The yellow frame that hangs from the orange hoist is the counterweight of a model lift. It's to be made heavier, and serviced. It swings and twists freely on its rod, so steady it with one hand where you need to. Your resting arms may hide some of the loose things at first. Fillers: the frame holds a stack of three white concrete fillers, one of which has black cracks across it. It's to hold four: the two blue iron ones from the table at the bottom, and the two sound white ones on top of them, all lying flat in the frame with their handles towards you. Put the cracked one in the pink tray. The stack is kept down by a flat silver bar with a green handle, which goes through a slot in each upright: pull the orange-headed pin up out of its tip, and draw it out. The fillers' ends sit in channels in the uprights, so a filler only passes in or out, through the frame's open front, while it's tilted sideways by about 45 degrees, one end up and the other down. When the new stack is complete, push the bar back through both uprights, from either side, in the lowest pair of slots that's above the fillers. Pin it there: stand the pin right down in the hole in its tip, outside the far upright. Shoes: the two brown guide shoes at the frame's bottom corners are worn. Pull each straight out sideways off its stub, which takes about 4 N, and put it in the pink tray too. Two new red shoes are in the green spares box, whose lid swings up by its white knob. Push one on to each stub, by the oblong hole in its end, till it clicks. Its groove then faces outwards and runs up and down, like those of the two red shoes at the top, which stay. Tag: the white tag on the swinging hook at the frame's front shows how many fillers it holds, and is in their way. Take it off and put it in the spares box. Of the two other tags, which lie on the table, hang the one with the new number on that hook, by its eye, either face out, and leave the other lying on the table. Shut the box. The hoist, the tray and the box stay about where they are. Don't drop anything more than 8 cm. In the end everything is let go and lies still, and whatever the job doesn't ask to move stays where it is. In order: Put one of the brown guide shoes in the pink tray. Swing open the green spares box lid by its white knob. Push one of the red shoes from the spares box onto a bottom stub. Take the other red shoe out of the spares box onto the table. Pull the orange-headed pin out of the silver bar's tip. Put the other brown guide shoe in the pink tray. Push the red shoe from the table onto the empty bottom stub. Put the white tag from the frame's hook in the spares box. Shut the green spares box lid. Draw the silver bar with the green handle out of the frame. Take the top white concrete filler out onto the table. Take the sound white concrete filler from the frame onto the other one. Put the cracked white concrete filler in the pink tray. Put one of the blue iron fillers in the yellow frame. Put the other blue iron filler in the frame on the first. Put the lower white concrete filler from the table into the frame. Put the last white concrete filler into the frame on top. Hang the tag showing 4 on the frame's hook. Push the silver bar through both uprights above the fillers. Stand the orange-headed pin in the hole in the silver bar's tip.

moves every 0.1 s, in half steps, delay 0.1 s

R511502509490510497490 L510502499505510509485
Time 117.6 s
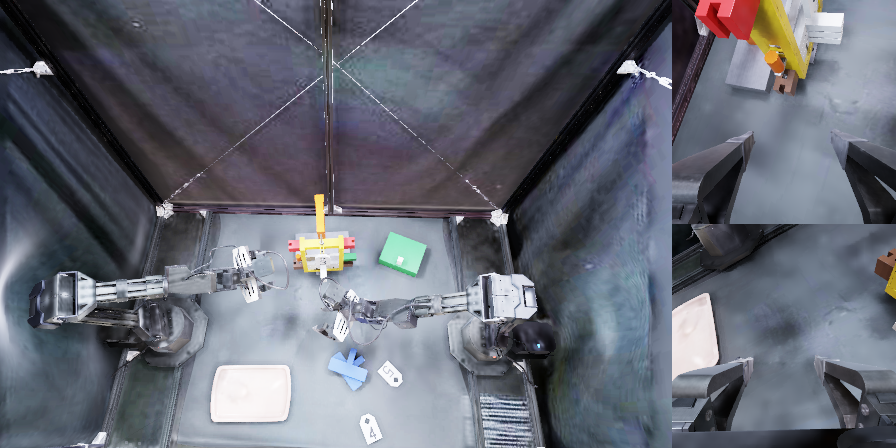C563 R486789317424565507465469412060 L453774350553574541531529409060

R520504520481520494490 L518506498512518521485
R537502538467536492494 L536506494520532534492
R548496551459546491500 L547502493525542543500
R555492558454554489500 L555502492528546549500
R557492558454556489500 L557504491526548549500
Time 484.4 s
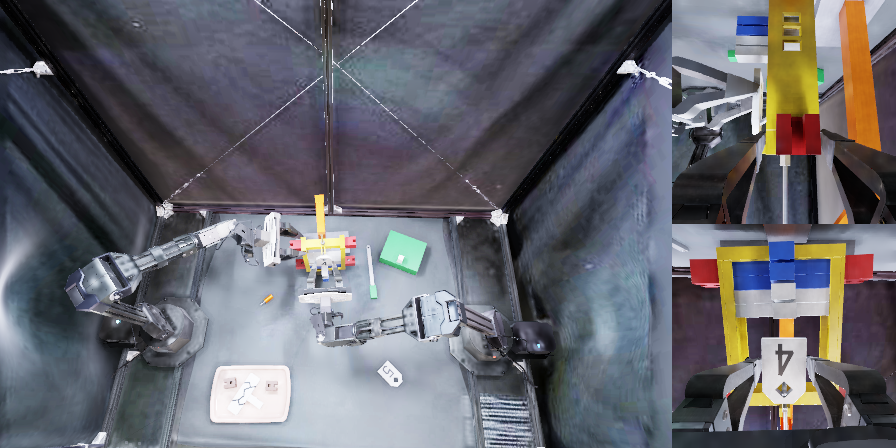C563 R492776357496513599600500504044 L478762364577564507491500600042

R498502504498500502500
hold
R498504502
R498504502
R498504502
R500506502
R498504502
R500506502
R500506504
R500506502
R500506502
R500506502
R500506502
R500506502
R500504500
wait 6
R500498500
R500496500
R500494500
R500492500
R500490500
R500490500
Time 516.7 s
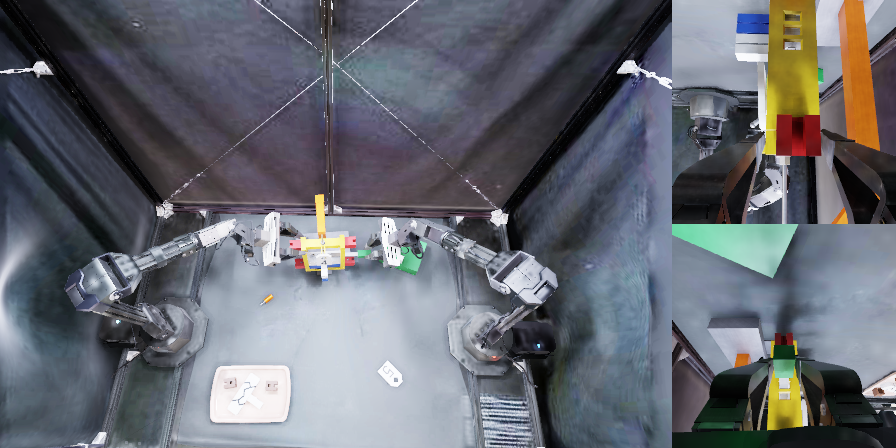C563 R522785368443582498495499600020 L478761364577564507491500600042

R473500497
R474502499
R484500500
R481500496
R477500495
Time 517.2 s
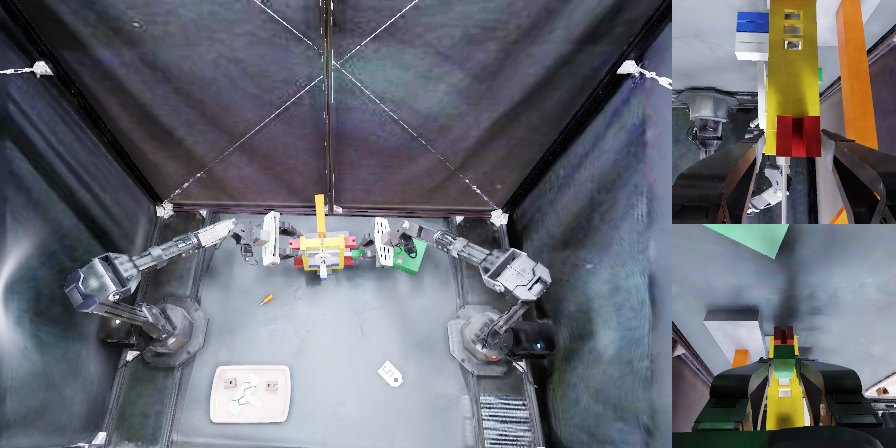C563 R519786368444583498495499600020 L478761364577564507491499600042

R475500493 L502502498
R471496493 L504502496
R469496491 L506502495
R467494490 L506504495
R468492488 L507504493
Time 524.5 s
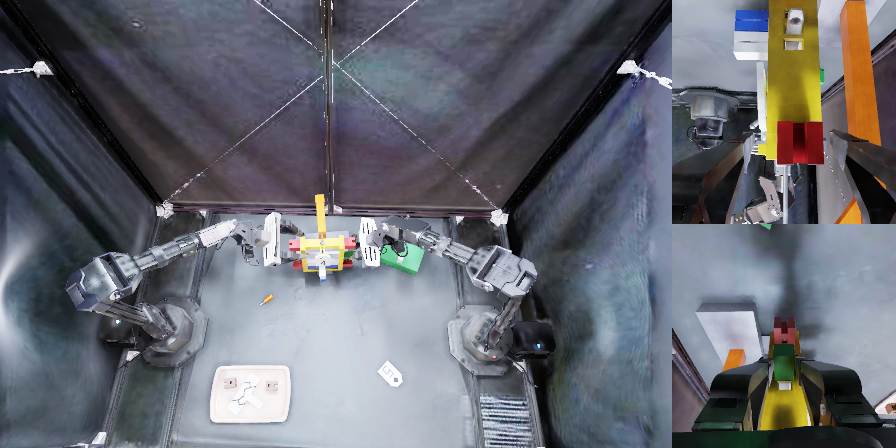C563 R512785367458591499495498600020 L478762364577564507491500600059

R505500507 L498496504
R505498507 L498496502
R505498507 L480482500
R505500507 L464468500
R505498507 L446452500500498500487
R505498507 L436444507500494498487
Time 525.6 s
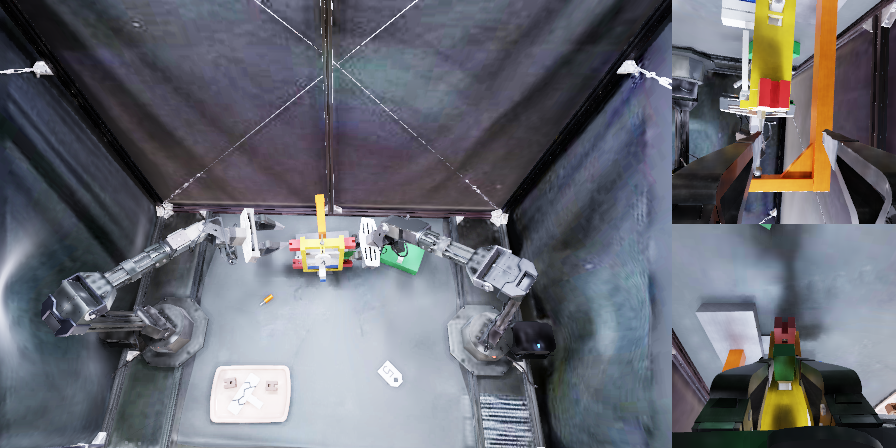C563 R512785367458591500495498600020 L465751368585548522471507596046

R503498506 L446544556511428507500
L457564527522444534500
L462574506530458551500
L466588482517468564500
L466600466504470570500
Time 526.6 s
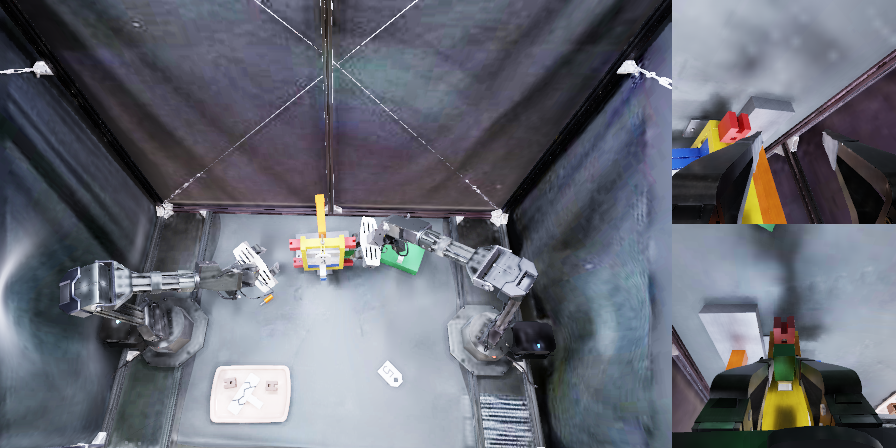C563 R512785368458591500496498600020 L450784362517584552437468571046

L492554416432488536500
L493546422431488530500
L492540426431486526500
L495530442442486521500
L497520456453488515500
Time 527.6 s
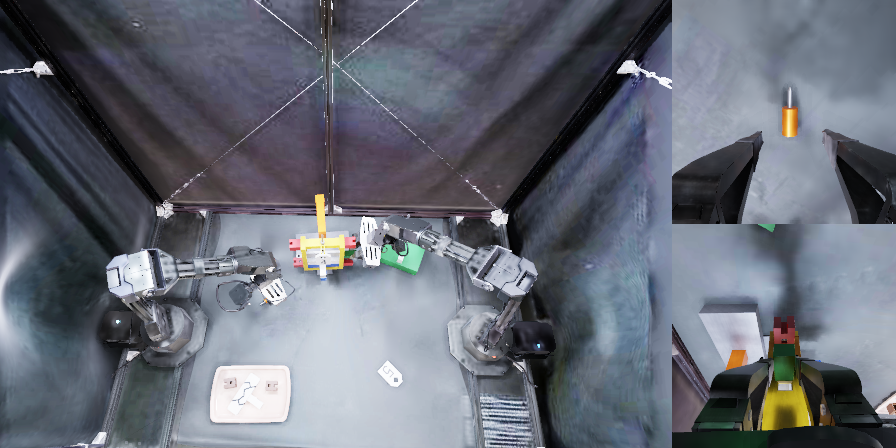C563 R512785368458591500496498600020 L447799338483598488436498577046

L501494510
L503494510
L503494510
L501494510
L503494510
L503494510
L501494510
L499496512
L495498513502494498500
L495514513502490498500
L493526507500488500500
L490528503500490500500
L492526503500492500500
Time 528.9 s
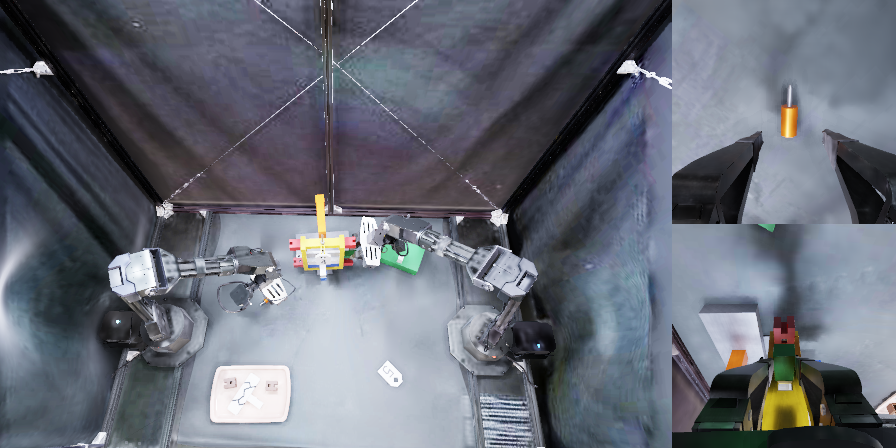C563 R512785368458591500496498600020 L447802339484598488433498574046

L494524503500492500500
L492522501500494502500
L492516501
L492514503
L494514503
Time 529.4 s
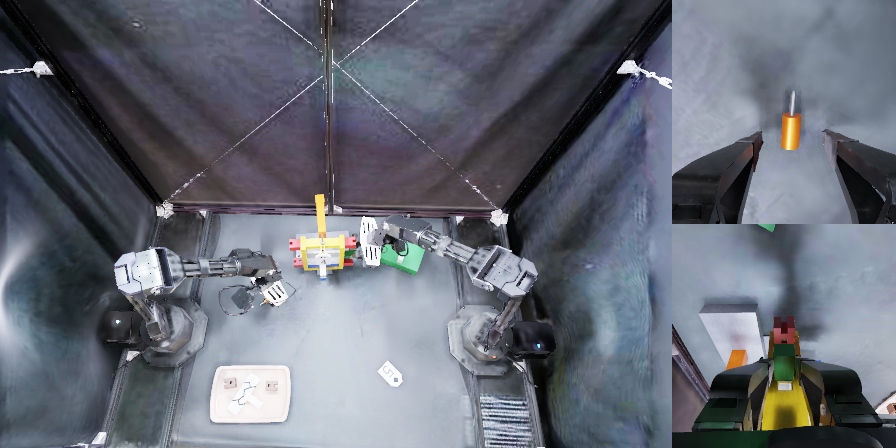C563 R512785368458591500496498600020 L447807339485598488431498573046

L494512503
L498506502500500500500
L502502500
hold
hold
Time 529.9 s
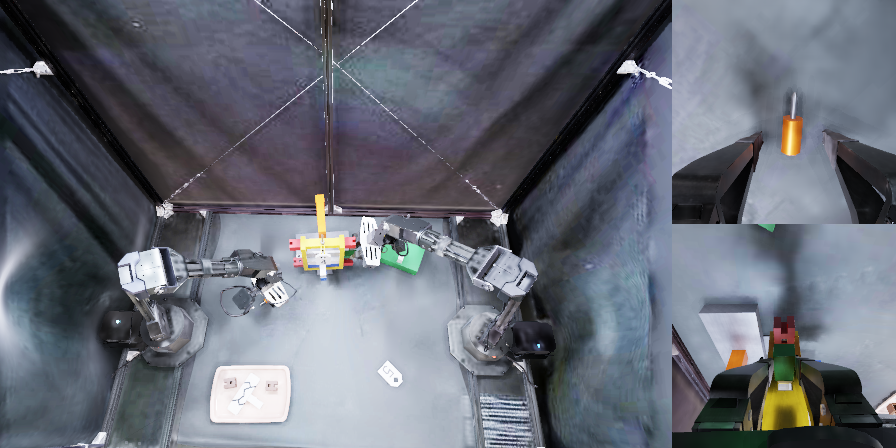C563 R512785368458591500496498600020 L447809339484598488431498573046

hold
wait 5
L500498502500500500492
L500498502500500500492
L500498502500500500484
L500498502500500500484
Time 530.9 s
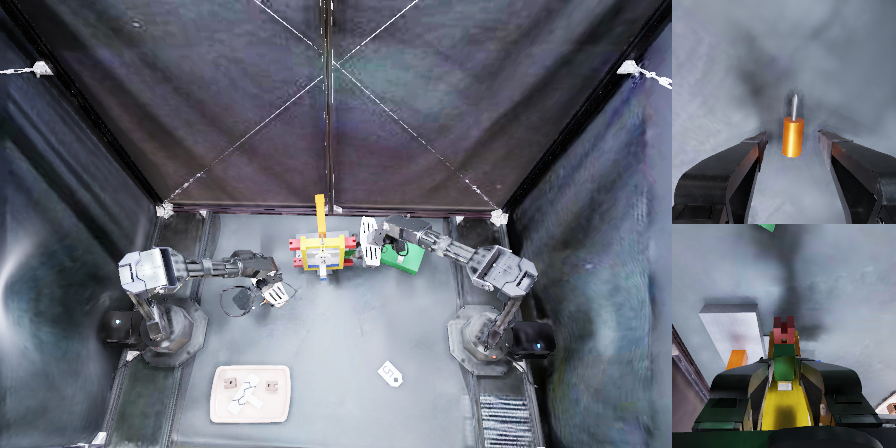C563 R512785368458591500496498600020 L447809338484598488431498573037

L500498502500500500484
L500498502500500498484
L500498502500500498486
L502498502500500498490
L500498502500500500490
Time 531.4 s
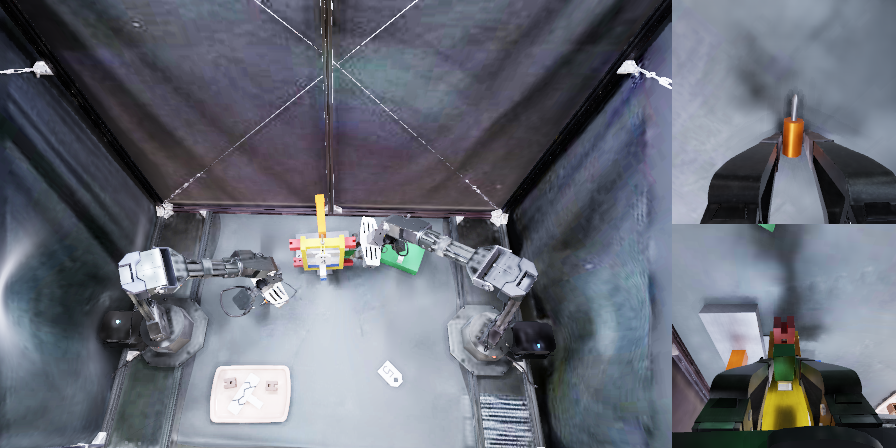C563 R512785368458591500496498600020 L447809338484598487431498573014

L500498504500500500494
L500498502500500500494
L500498502500500498494
hold
hold
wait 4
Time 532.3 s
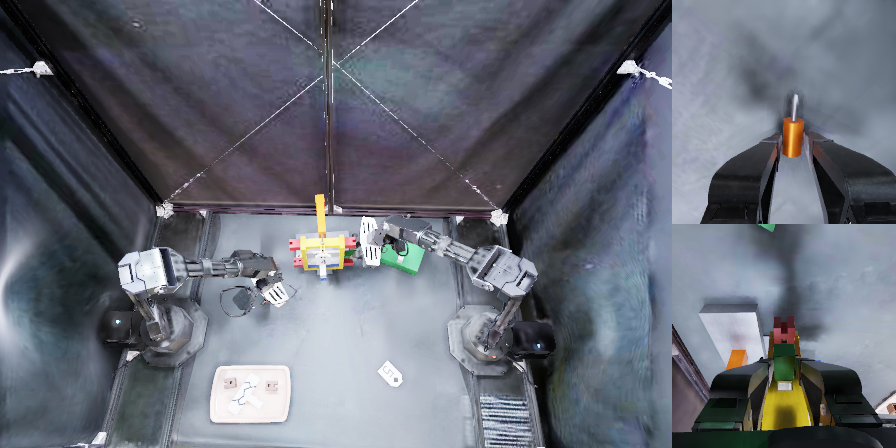C563 R512785368458591500496498600020 L448809338485598487431499573014

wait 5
L500478500
L500458500
L503442506506502497490
L512434515513504490490
L522448536531510474490
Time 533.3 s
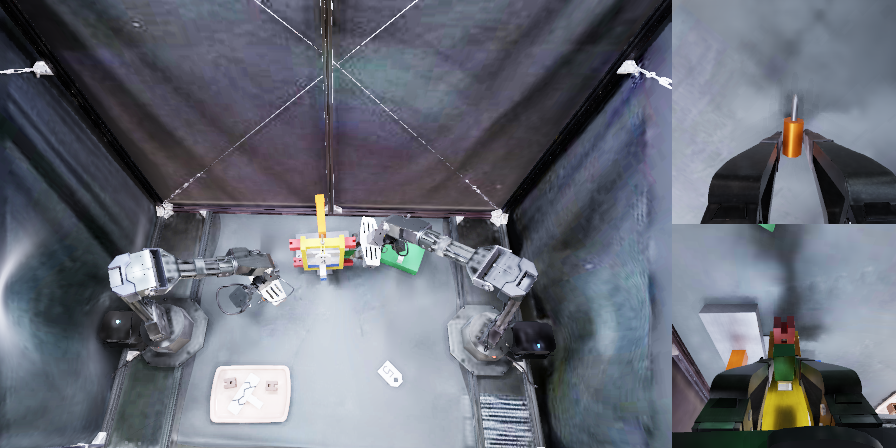C563 R512785368458591500496498600020 L446802339485598489432498573014

L532462553546514461490
L537476558553518452490
L537482558553520450490
L538482554548522444490
L540480552544524441490
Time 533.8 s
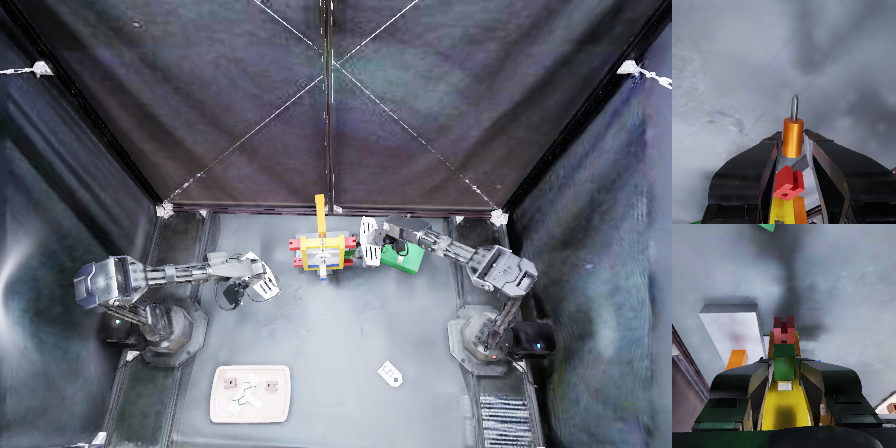C563 R512785368458591500496498600020 L452794351518596522438493578014

L539476546533520434490
L535472544524518431490
L530466537520516429490
L526462531520516429490
L522454520523528435490
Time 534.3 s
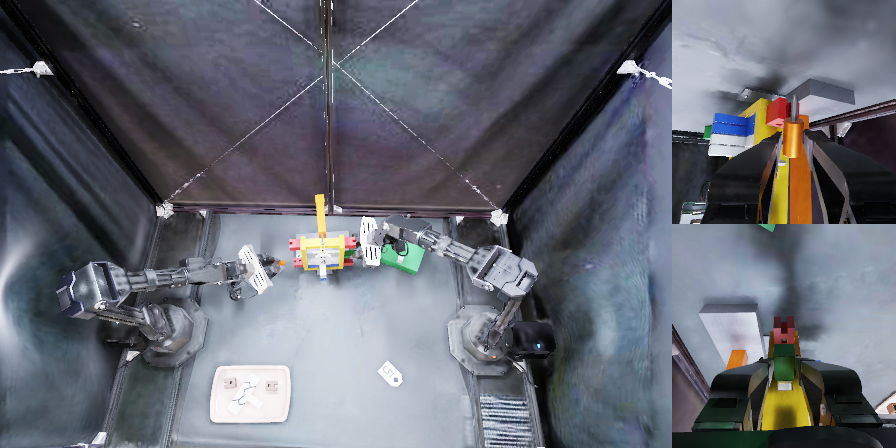C563 R512785368458591500496498600020 L459787361565567536448504586014

L518448514525538441490
L515442506524550449490
L514442498521556455490
L522458496515550470490
L534466496510540479490
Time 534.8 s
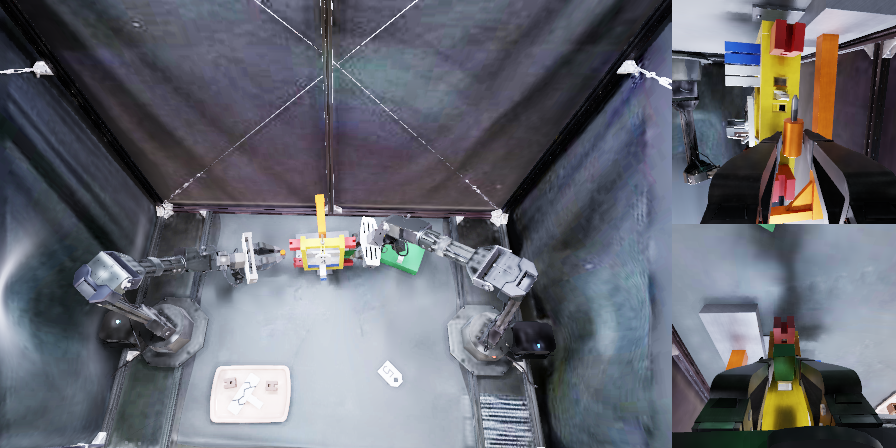C563 R512785368458591500496498600020 L462774364595526517482501598014

L542484497505524487490
L546496501499512494490
L534500500
L522500496
L512498501
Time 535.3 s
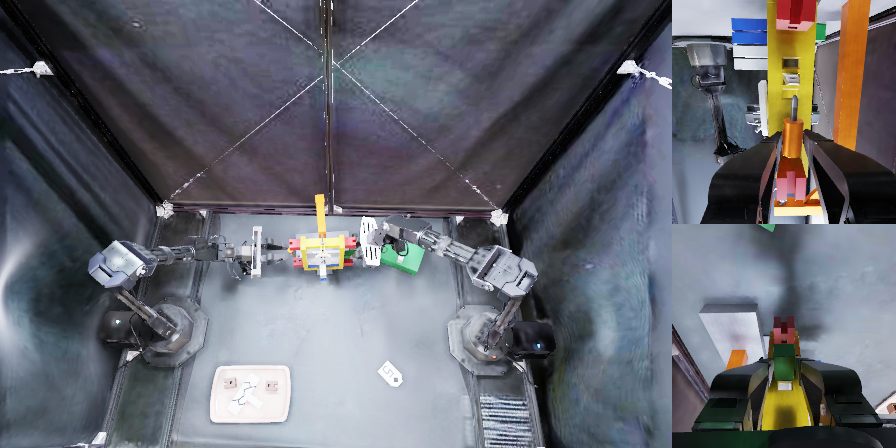C563 R512785368458591500496498600020 L468773364597522508492499600014

L510498501
L510498501
L510498501
L510500499
L510500499
L510500499
L516500498
L522500499
L524500499
L524498499
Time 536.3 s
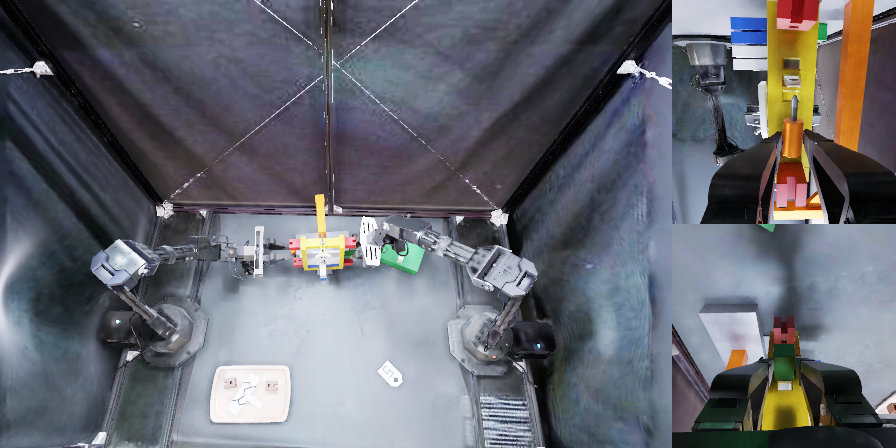C563 R512785368458591500496498600020 L470773364597522507493500600014

L524498499
L522500501
L516500500
L510500499
L508498499
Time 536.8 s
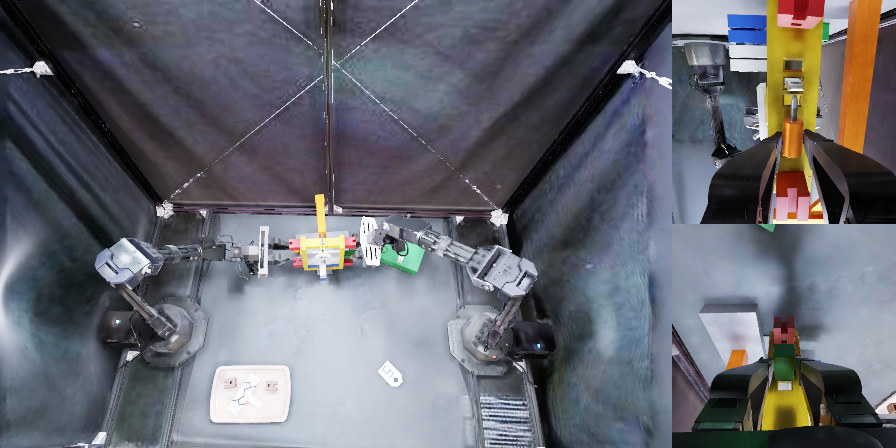C563 R512785368458591500496498600020 L473773364597522507493500600014

L508498501
L506498499
L506498499
L506498499
L506498497
L508502499
L508506499
L508512497
L506512499
L506514497
L504514498
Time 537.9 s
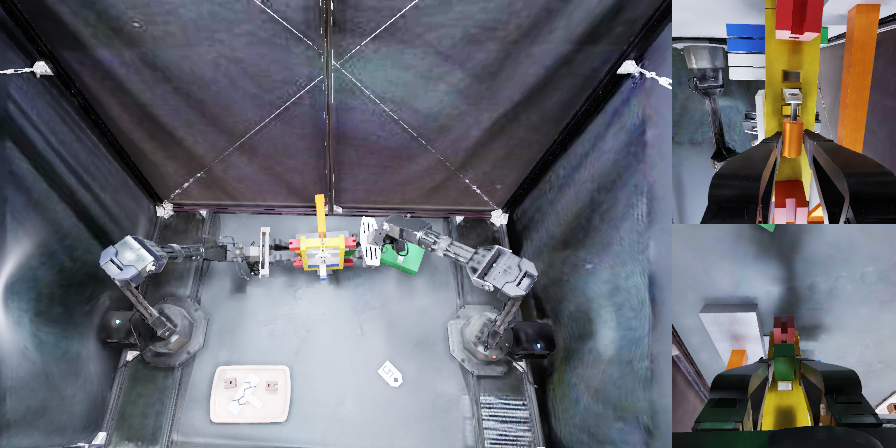C563 R512785368458591500496498600020 L473776364597522507492500600014

L504512498
L504512498
L502514498
L502514498
L502510496
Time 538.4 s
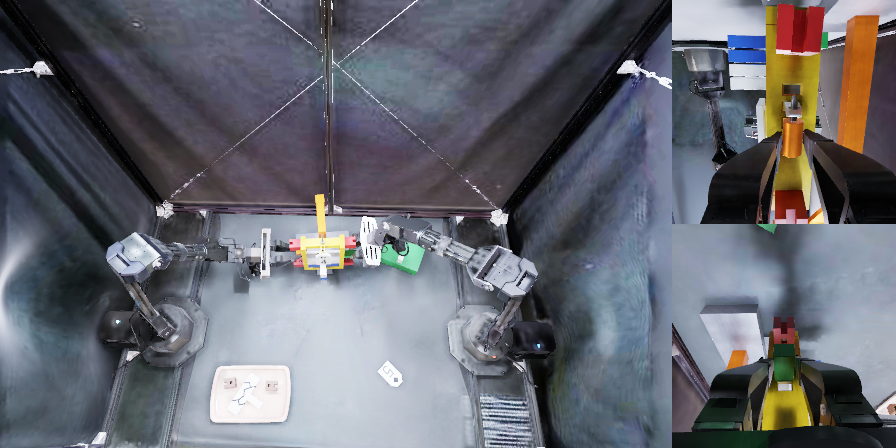C563 R513785368458591500496498600020 L473778365597522507493500600014

L502506498
L502504496
L502504496
L502502496
L502502496
L502502496
L502502496
L502502496
L502500496
L502502496
L502502496
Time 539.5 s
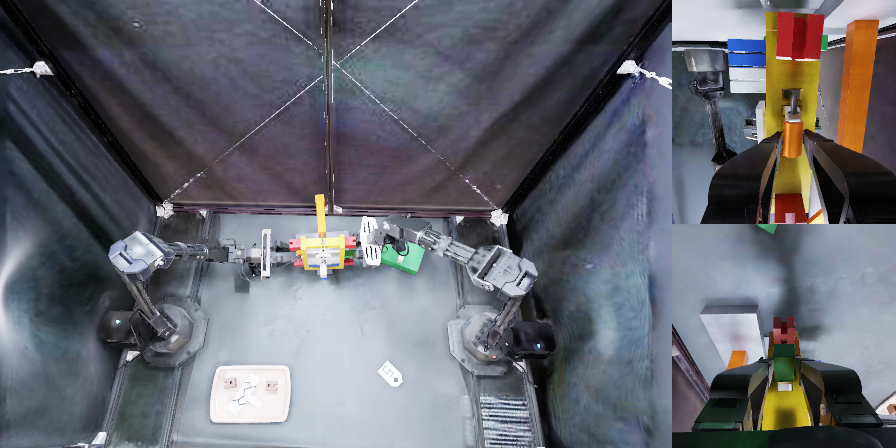C563 R513785368458591500496498600020 L473779365597521507492500600014

L502502496
L502500496
L502502496
L502502496
L502502496
L502500496
L502500496
L502500496
L502500496
L502502496
L502502496
L502500496
hold
L502500496500500500531
L502500496500500500531
L500502496500500500522
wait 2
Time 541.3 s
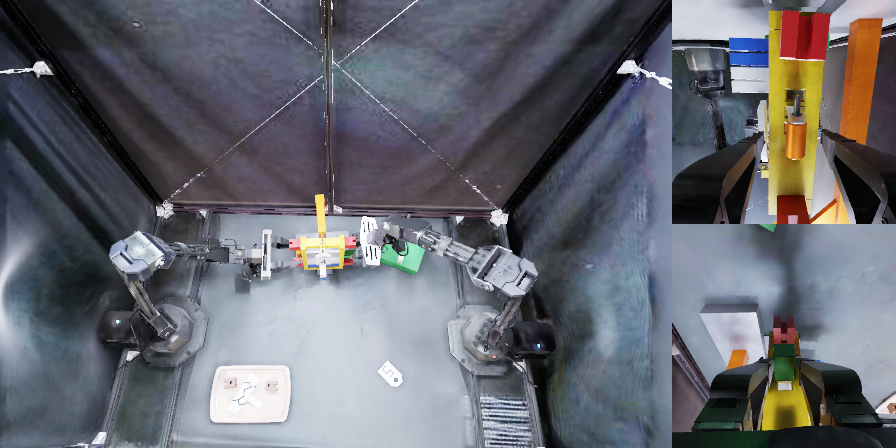C563 R512785368457590500496498600020 L474779364598521507493500600043

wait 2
L482498500
L466492498
R500500500500500500527 L454486501
R500500500500500502527 L448482504
R500500500500500502518 L447476496
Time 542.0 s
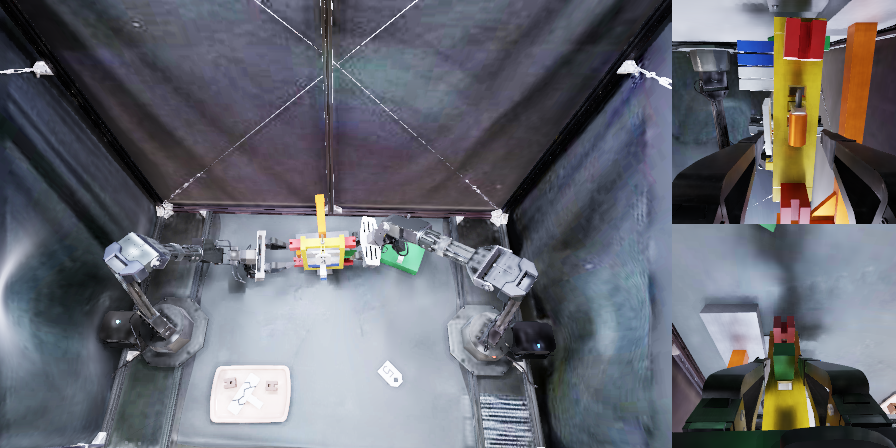C563 R512785368457590500496498600035 L469779363597522506493500600043

L446470488
L443462476
R504502500 L439460473
R516494500 L442462472
R528486501 L447466476
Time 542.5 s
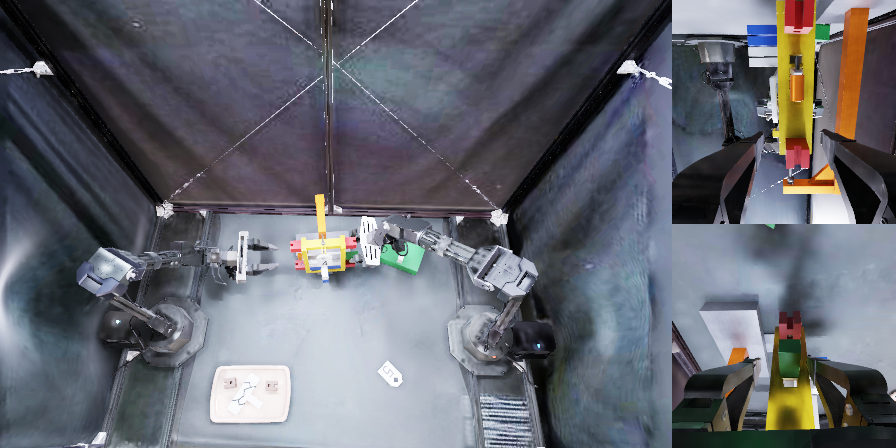C563 R512784368456590500496498600045 L457771359598521507493500600043

R538480502 L468478486
R545478505 L483492496
R548476497 L494500501
R549478488 L496502504
R548478480 L497502506
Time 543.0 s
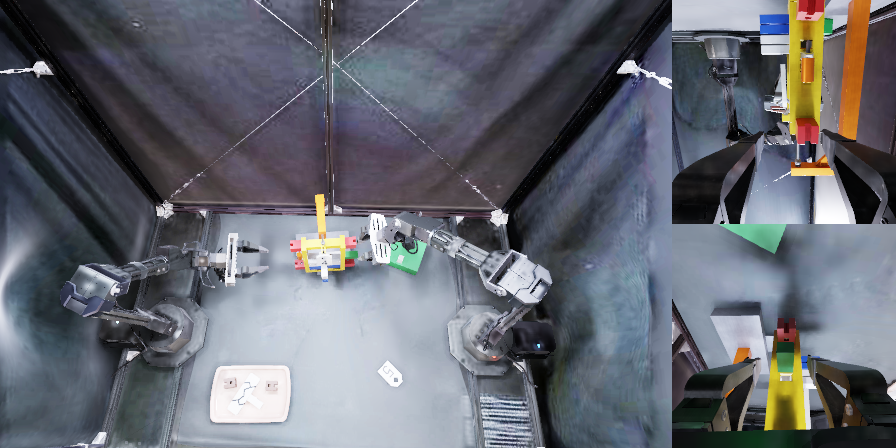C563 R519779367456590501496497600045 L452768356598521506494499600043

R546482477 L497500506
R540486479 L497500506
R534492484 L497502506
R525498489 L497502506
R521500492 L497502506
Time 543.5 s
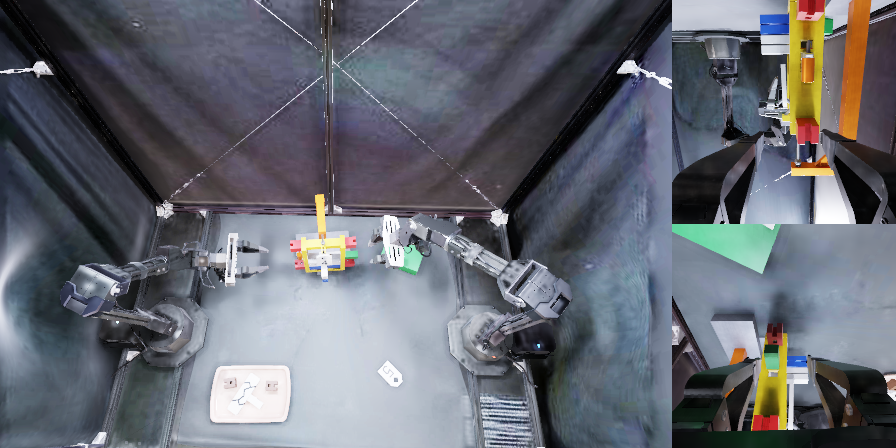C563 R527773363455590501496497600045 L452768356598521506494499600043

R519502492 L497502506
R519502492 L497502506
R519504494 L497502506
R519502494 L497502506
R519504494 L497502506
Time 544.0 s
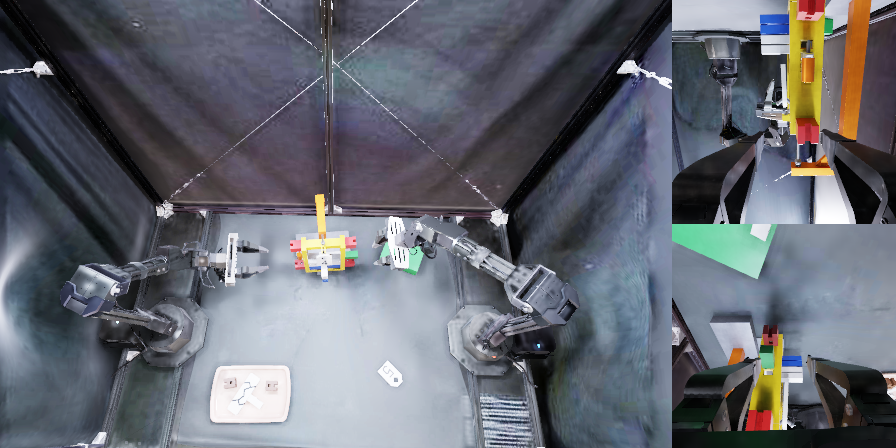C563 R530771361455589501496497600045 L452768356598521506494499600043

R516506496 L497502506
R510508501 L497500506
R508510501 L497502506
R506510503 L497502506
R506510503 L497502506
R506510503 L497502506
R506510501 L497502506
R506510501 L497502506
R504510502 L497502506
R504510502 L497502506
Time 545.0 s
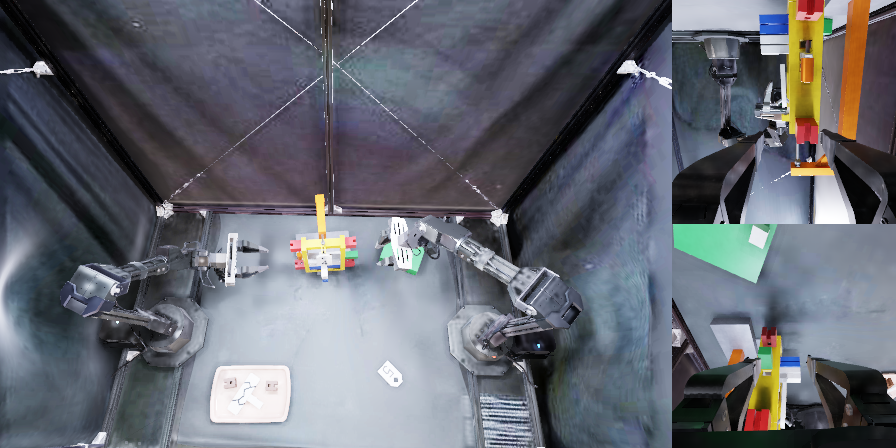C563 R531770360455589501496497600045 L451768356598521507493499600043

R504508502 L498502502
R504508502
R504510502
R504508502
R504508502
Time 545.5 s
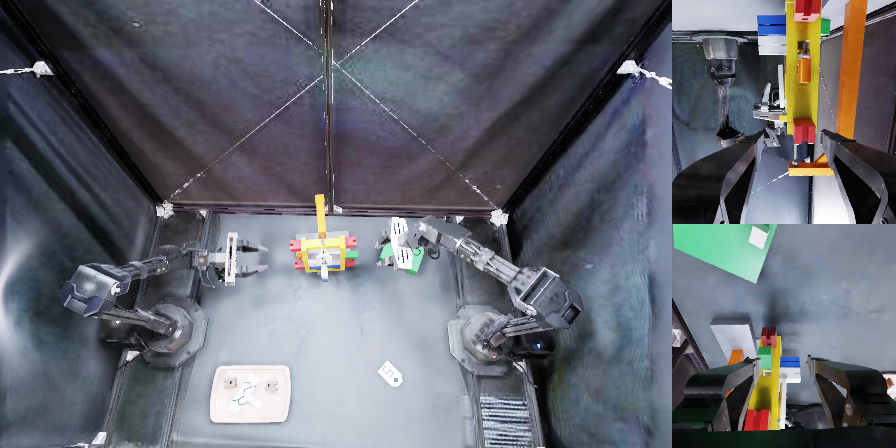C563 R532770360455590501496497600045 L451768356597521507493499600043

R504508502
R504508502
R504508502
R504508502
R502508502
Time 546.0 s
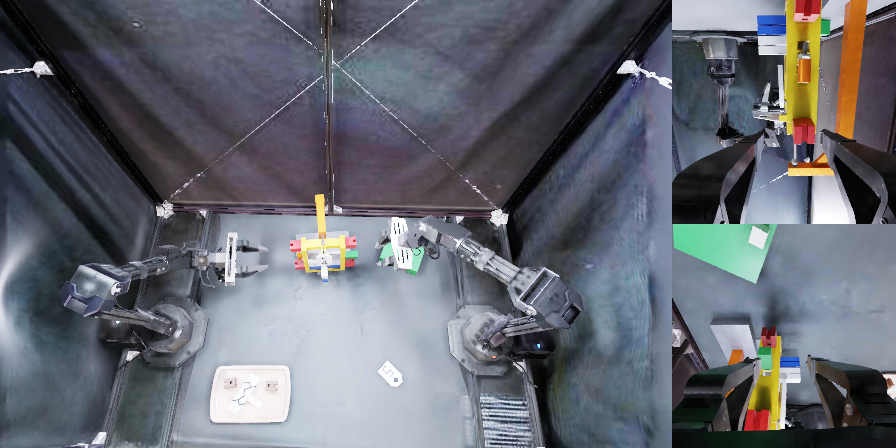C563 R532771360456590501496497600045 L451768356597521507493500600043

R502508502
R502508502
R502508502
R500508500
R500508500
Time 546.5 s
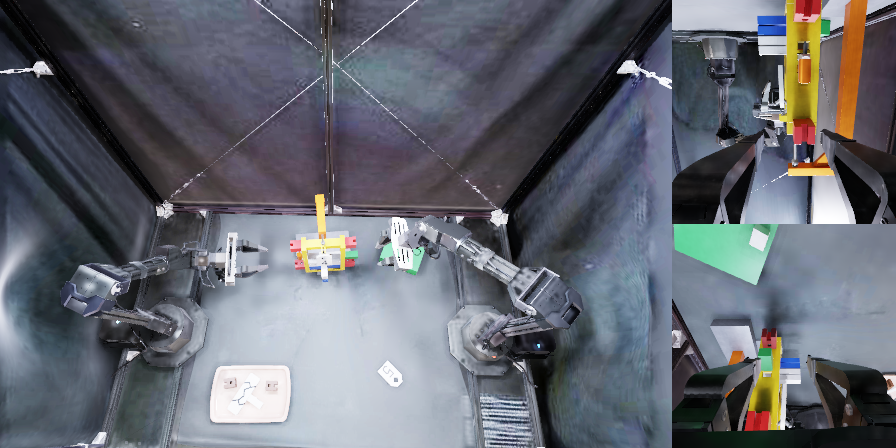C563 R532771360456590501496497600045 L451768356597521507493500600043

R500506500
R502506502
R500506502
R500506500
R500506500
R500506500
R500506502
R500506502
R500506500
R500506500
R500506500
done
